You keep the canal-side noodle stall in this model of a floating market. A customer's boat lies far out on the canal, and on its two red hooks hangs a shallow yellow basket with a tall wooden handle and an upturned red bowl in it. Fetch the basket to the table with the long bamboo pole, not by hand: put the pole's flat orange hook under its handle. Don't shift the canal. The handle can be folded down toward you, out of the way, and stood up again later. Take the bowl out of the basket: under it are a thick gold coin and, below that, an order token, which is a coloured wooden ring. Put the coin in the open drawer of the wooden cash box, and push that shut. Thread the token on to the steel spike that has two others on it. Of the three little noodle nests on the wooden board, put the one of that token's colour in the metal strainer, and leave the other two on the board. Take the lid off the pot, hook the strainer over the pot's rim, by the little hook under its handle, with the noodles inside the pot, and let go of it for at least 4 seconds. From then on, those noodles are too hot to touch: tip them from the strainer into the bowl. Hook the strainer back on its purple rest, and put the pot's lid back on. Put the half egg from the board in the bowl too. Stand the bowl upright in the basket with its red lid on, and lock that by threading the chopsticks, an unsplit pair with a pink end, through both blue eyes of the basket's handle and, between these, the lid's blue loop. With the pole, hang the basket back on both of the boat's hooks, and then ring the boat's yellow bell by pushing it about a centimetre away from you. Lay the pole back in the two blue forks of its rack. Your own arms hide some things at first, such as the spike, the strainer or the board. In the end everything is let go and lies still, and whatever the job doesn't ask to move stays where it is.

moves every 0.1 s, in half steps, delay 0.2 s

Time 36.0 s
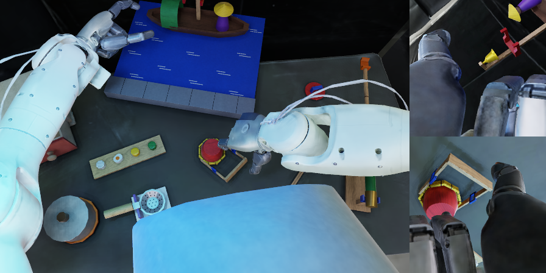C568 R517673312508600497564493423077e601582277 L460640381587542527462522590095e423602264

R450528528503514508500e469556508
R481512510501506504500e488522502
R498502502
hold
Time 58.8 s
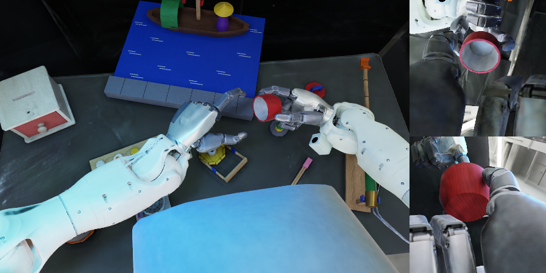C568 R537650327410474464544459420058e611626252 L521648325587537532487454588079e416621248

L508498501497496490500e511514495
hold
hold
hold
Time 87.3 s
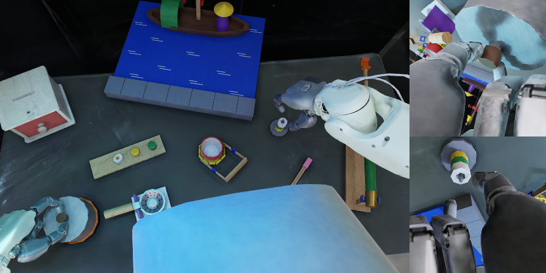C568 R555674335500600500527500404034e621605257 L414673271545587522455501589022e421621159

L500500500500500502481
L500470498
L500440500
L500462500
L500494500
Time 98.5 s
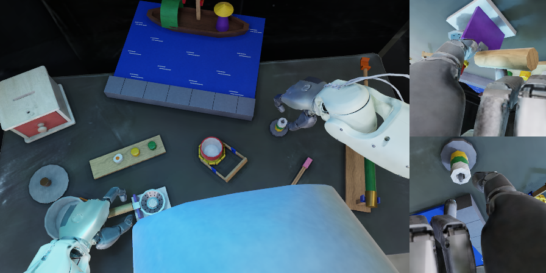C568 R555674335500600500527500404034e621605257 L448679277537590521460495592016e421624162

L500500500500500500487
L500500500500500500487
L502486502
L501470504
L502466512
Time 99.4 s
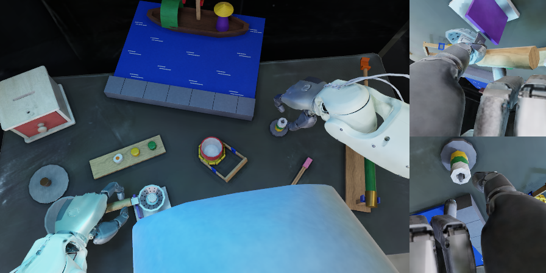C568 R555674335500600500527500404034e621605257 L448671282537590521460495592016e416624166

L496474518
L499472506
L500468502
L500482502
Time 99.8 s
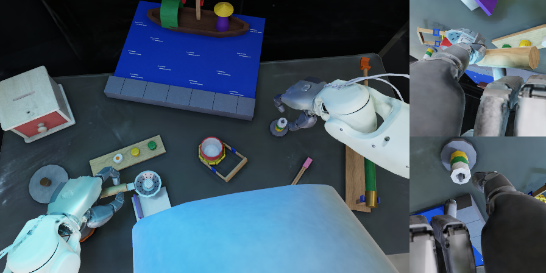C568 R555674335500600500527500404034e621605257 L447665287537590521460495592016e414626171

hold
hold
hold
hold
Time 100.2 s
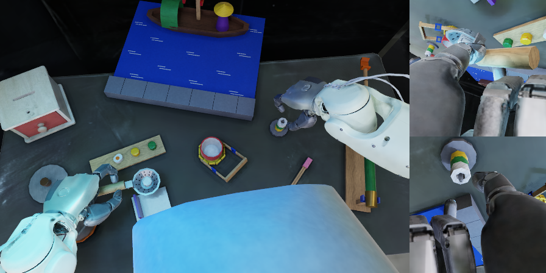C568 R555674335500600500527500404034e621605257 L447663287537590521460495592016e413626171

L492500499e500498498
L470498496500502500490e501494490
L443494489500504500490e502488482
L422490480498504500490e503482476
L411484471498506500490e503478474
L404474464500506500490e505474472
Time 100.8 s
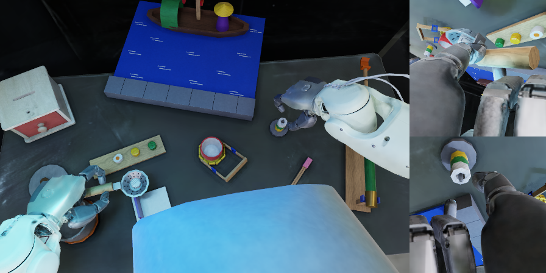C568 R555674335500600500527500404034e621605257 L436661285538590520463495593016e414623168

L409468458500506500490e505474472
L421466458e505476476
L440470462498504500490e504480482
L465480475e501488490
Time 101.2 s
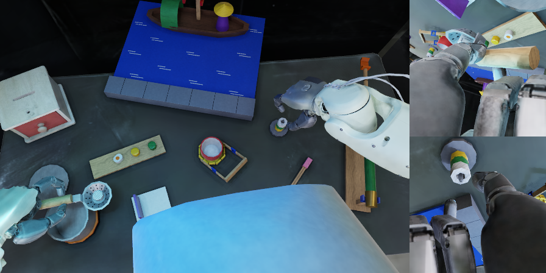C568 R555674335500600500527500404034e621605257 L416654277538590519466495594016e415619163

L487492490e501496496
hold
hold
hold
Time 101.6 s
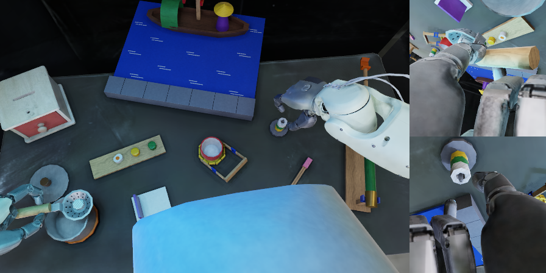C568 R555674335500600500527500404034e621605257 L412652274538591518468495594016e415616161

hold
L482514496e496494499
L440546482500502498490e483482504
L411566467500506500490e475472507
L428554467500506502490e479478507
L468524484e492490503
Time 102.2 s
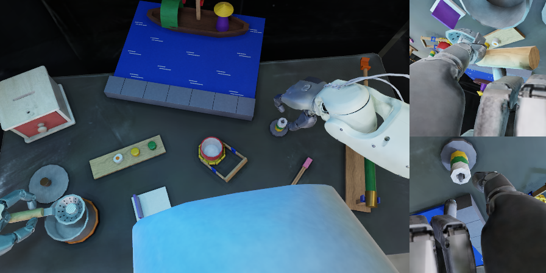C568 R555674335500600500527500404034e621605257 L401660270540590517470496595016e413614161

L494504497
hold
hold
hold
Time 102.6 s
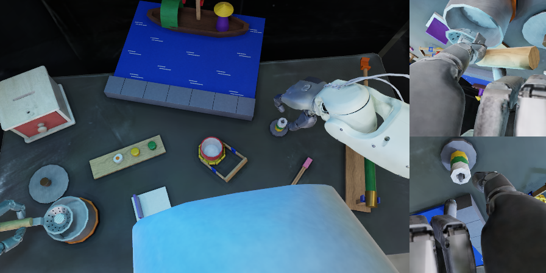C568 R555674335500600500527500404034e621605257 L397663268539590516471496595016e411612162

L498512502500498502490
L498524502498496502490
L496528501
L496524501498498500490e485482506
L496520501e483476506
L494516499
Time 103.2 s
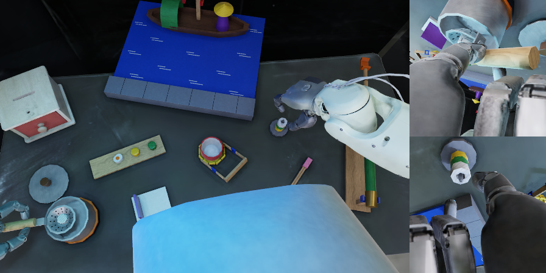C568 R555674335500600500527500404034e621605257 L396668268539591516469497595016e410612163

L492514499
L496514499
L498514500e489484505
L498514502e487480504
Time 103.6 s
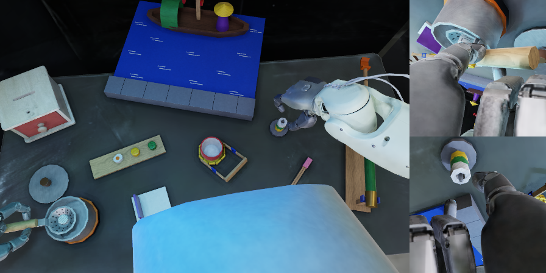C568 R555674335500600500527500404034e621605257 L395672268539591516469497595016e408609164

L500510500
L500504500
L500504500
L498504500500498500533
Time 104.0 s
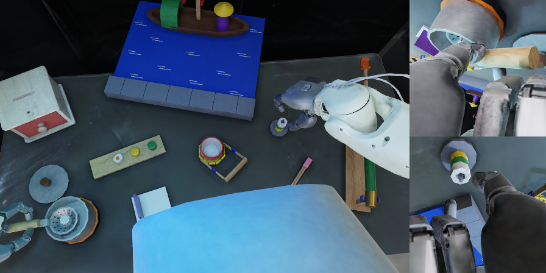C568 R555674335500600500527500404034e621605257 L395674268539591515469497595016e406608165

L498502502500498500533e494488501
L500500502500498500525e494488501
hold
hold
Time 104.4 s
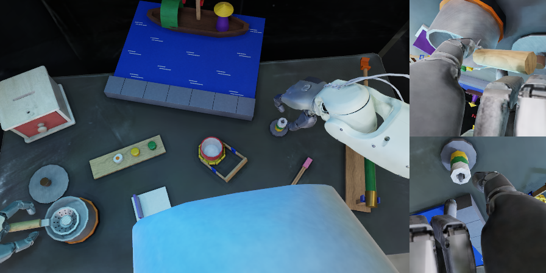C568 R555674335500600500527500404034e621605257 L395674268539591516468497595043e406607165

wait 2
L500478500
L498456500
L500472498
L502494498
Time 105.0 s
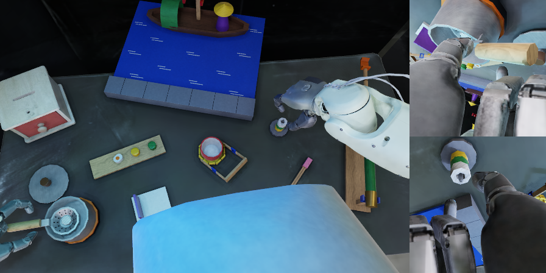C568 R555674335500600500527500404034e621605257 L395669268538591516468497595043e406606164

hold
hold
hold
hold
hold
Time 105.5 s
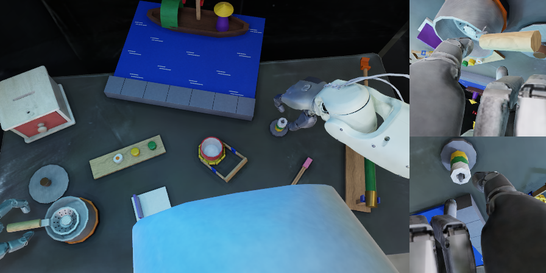C568 R555674335500600500527500404034e621605257 L395669268538591516468497595043e407605164

hold
hold
hold
hold
